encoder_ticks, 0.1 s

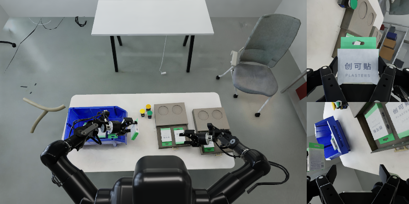R joints 74 -56 -26 77 -22 48 23, 348 -191 183, 17 83 -54, -36 -46 -81, 81. L joints -86 46 24 -82 -8 -35 4, 412 112 230, 25 -78 -57, 38 -47 80, 72. Camera 1 8 1275, 49 -2 -87, -1 -100 1
2894,1414,1754,2929,1796,2592,2315,81,1074,2568,2318,1118,1959,1645,2095,72

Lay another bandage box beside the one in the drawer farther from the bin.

2885,1416,1758,2963,1843,2587,2325,81,1104,2549,2305,1078,1938,1690,2050,67
